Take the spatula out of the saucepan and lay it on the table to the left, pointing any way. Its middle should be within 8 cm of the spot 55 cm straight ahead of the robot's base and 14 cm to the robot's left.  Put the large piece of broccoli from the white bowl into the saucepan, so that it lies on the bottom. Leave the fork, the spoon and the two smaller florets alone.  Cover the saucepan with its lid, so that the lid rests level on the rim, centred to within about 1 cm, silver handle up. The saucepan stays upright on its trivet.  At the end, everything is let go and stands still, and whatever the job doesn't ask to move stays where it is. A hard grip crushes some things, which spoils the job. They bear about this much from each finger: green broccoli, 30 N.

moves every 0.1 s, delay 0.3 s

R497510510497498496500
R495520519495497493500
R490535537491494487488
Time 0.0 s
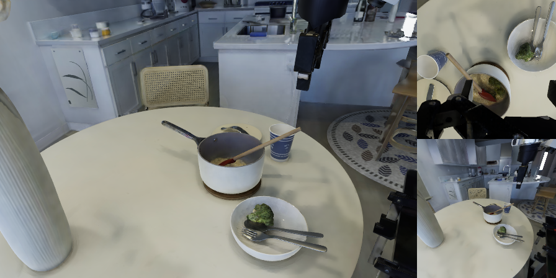C530 R550538375505598519451519415083e643433304

R484547553487492482488
R479557567484490477481
R475565575483489474491
R473569579482488473483
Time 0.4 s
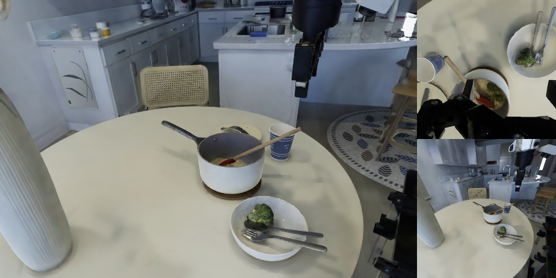C530 R550544378510598514455517412076e636433310

R471571580482488472491
R472566575483489474486
R472559571485490477494
R475545559488492482492
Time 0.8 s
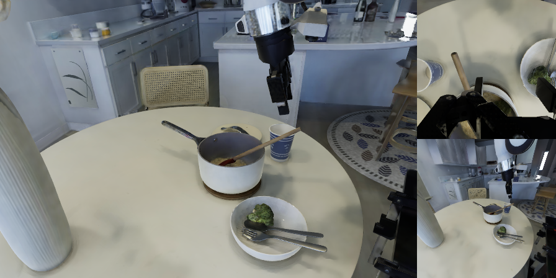C530 R547561395532595501468511406057e610439331

R479532549491493486500
R484516534494495491500
R489504523497497495500
R493496516499498497500
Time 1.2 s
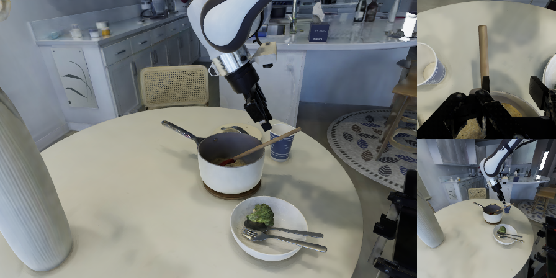C530 R541579412552585491479502402045e587460351

R496492512
R498491510
R499493508
R499496506
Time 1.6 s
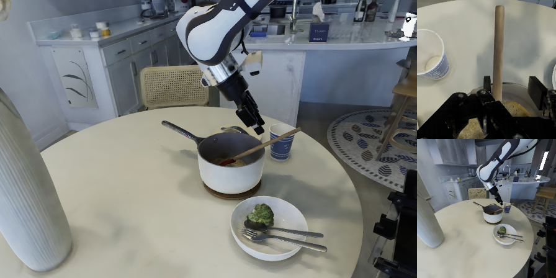C530 R538584416556582489481500402044e581470357

R500500504
R500501502
R501502501
hold
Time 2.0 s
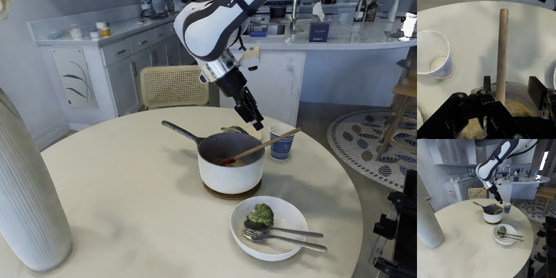C530 R538581418557581490482500402044e580471357

hold
hold
hold
hold
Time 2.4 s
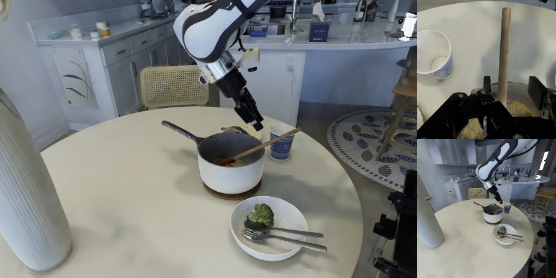C530 R538582419558581490482500402044e580472357

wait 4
R508509497
R517520496
R526531494
R531539492
R529536492
R525531492
R516519493502500501460
R508510495502501501460
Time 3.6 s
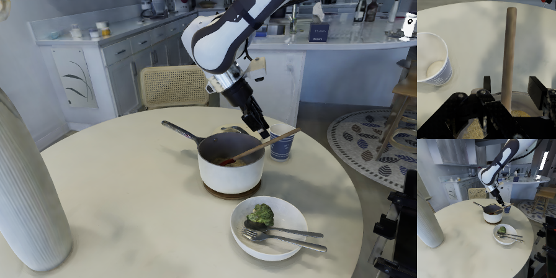C530 R544590418558581489483499402044e581472358

R504504496502501501460
R502501497502501501469
R501501497502501501478
R501501497502501501485
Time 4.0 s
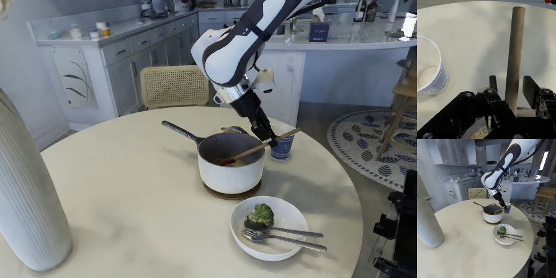C530 R549596417559580489483498401027e582472359

R501501497502501501485
R502501497502501501485
R502501497
R502500497
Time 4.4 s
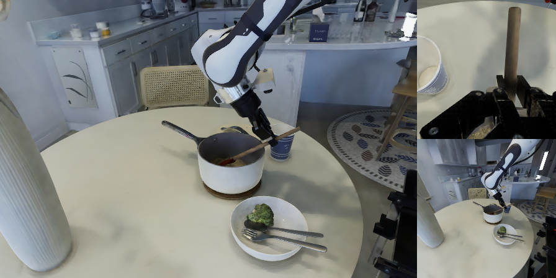C530 R549596417558580489483499401015e582471359

R502500498
R502500498
hold
hold
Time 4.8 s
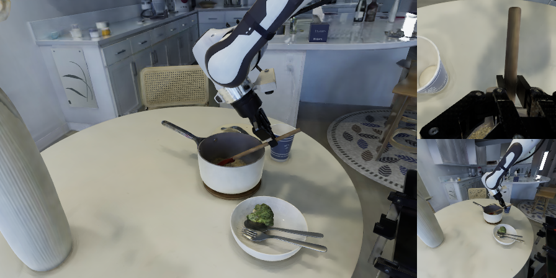C530 R549596417557581490482500402015e582470358

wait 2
R506490499500500501490
R510480498500500502490
R516468497501500505490
R519458498501500508490
R518457499503499517490
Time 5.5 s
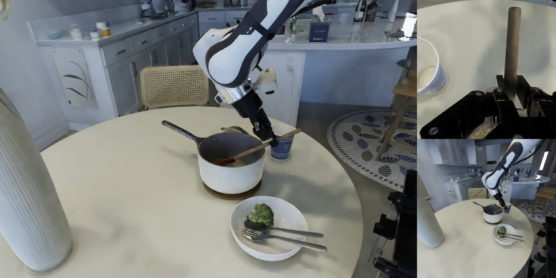C530 R550596416557581490482500402015e583469358

R516459499504499525490
R514465496504498529490
R513468492503499529490
R509474490502499525490
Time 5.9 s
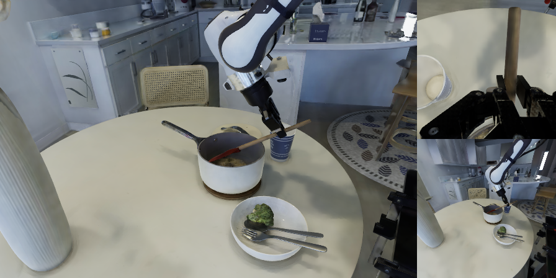C530 R554587416551586492481502402015e590459354

R505478490501499521490
R499485493500498515490
R495489496500498510490
R492493500500498506490
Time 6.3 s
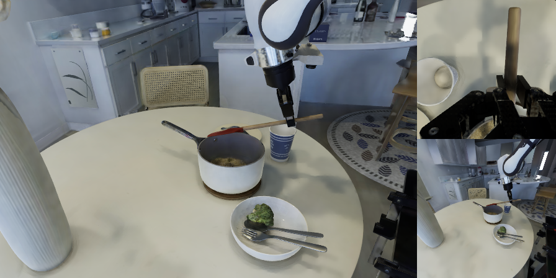C530 R559580416529596496481502402015e604446347

R490494502499498505490
R490495504499499505490
R490494506499499505490
R493495506500499504490
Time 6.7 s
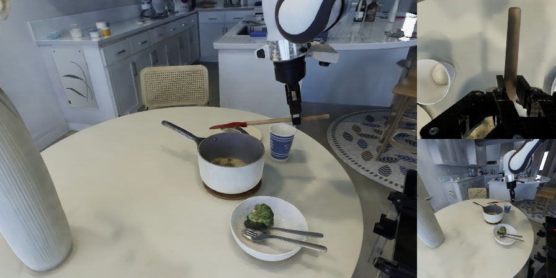C530 R561578413523597497481501402015e609442343

R495495505
R496497503
R497499502
R498500501
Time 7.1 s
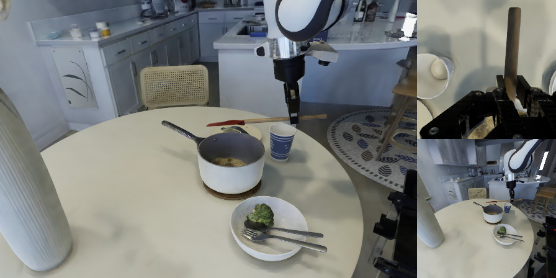C530 R559577414519598497482500402015e609442343

R499501501
hold
hold
hold
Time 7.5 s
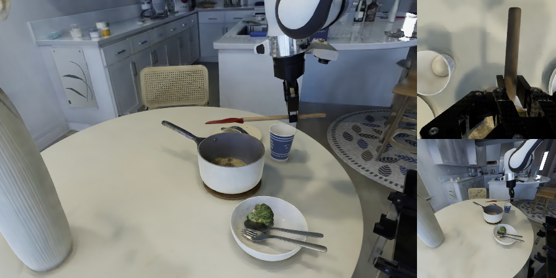C530 R559576414518598497482500402015e609442342

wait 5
R491503490500504500490
R483504478500507500490
R469506458501514501490
R458508442502519502490
R452510428503522502490
R450511421503524503490
R451510419504526503490
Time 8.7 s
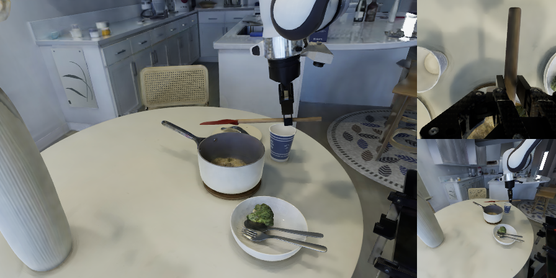C530 R553577409517598495475500403015e608442341

R453509420504527503490
R454508421504527503490
R454508422504527503490
R454512423504528503490
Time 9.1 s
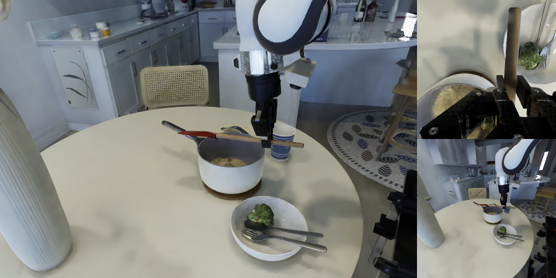C530 R535581386513599494454500411015e604442337

R454517425503529504490
R457532430503528503490
R459546435503527503490
R469567452502519501490
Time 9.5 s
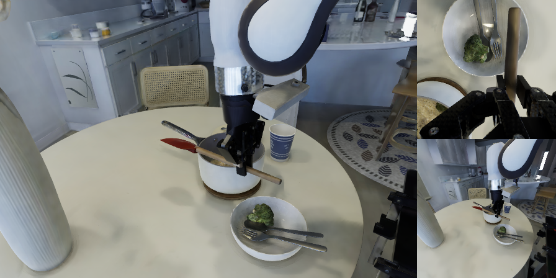C530 R519582362507600494433501426015e599443332

R477583469502511500490
R487591488502506499490
R492593501502503499490
R495579506502502499490
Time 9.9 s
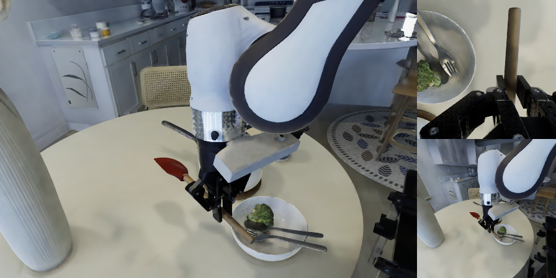C530 R507595341502600494418499443015e588448329

R495564506
R494546504503501500490
R494532502503500500490
R495518501503500500521
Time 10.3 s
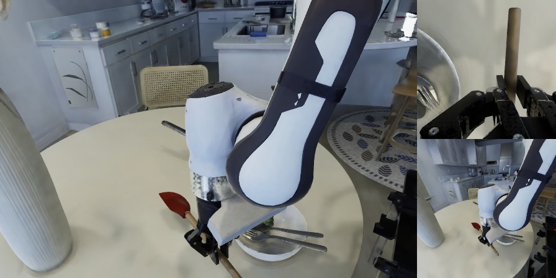C530 R506620339503600493416499446015e574463333

R496509501503500500521
R497503502504500500521
R499501502504500500513
R501501501503500500500
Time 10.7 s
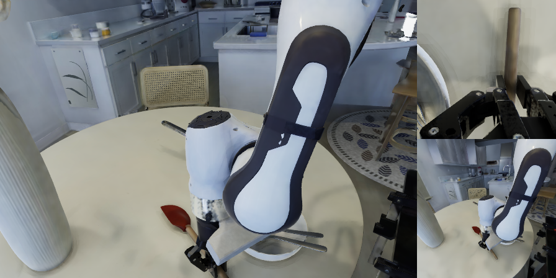C530 R505630340503600493416499446019e568471335

R502501500
R502501500
R503501500
R503501500
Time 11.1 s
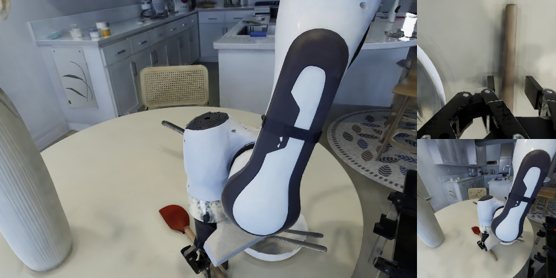C530 R504630340502600494416499446036e567472334

R503501500
R503500500
R502500500
R502499499
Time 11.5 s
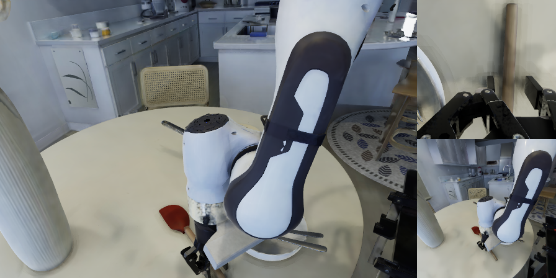C530 R504630340503600496416500446036e567472334

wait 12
R500484500
R500469500
R502446501
R506427502
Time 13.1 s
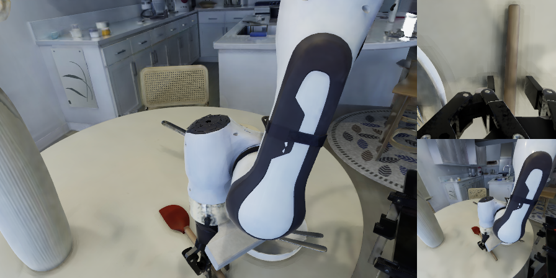C530 R504631340502600496416500446036e568471333

R522424520499499498507
R537429536498497497507
R553455555497495497514
R562479565497493497508
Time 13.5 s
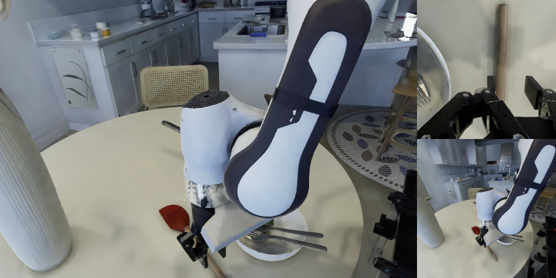C530 R503617341501600497416499446037e573463333

R561497563496493497513
R556505556496493497506
R541506542496494498508
R528504532497494499500
